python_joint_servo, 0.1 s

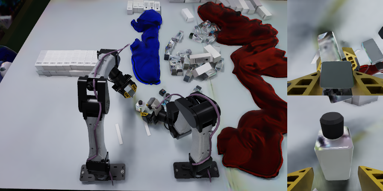R joints 22 115 19 75 -32 -10, 301 11 39, 52 79 -31, 83 -56 -4, 54. L joints -6 126 107 -86 34 -41, 362 82 111, -27 -53 -81, 68 -70 23, 31. Camera -109 31 867, 52 -1 -86, -2 -100 0
right.servo_j([0.388, 2.002, 0.325, 1.302, -0.559, -0.170])
right.gripper.move(0.054)
left.servo_j([-0.101, 2.207, 1.874, -1.498, 0.587, -0.719])
left.gripper.move(0.031)

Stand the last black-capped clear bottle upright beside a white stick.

right.servo_j([0.328, 1.765, 0.239, 1.121, -0.567, -0.160])
left.servo_j([-0.152, 2.357, 1.974, -1.495, 0.533, -0.882])
left.gripper.move(0.000)
